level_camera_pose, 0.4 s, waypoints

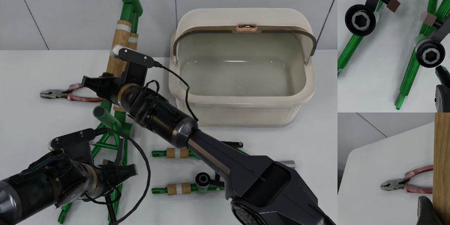R -175 681 521, -49 54 68, 79 60 10, 32. L -168 696 282, 5 94 33, 97 -13 22, 10. Camera 852, -5 84 54, 100 5 0
R456670380451554568579560510032 L458674320505594533597487522010

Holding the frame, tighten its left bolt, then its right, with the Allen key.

R456670380451554568579560510000 L457677323507594533597486521000
